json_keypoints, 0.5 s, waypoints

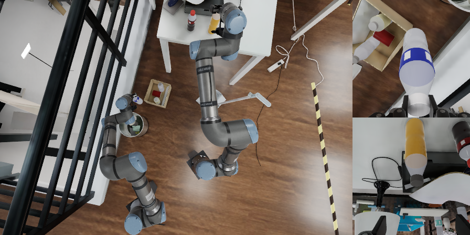R 696 -843 1048, 59 -48 -65, 63 77 0, 88. L 782 -138 476, 34 -19 -92, 28 96 -10, 29. Camera 302 -260 1837, 8 -6 -99, -58 -82 0
{"right": {"points": [625.0, -785.6, 1126.0, 662.0, -884.8, 1047.9, 730.0, -801.4, 1048.4]}, "left": {"points": [741.4, -114.4, 586.2, 789.2, -114.2, 473.4, 775.5, -161.3, 478.3]}}

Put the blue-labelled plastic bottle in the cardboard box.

{"right": {"points": [625.0, -785.6, 1126.1, 661.9, -884.8, 1048.0, 729.9, -801.4, 1048.4]}, "left": {"points": [726.8, -220.6, 484.5, 781.6, -246.2, 380.3, 769.9, -263.0, 380.3]}}
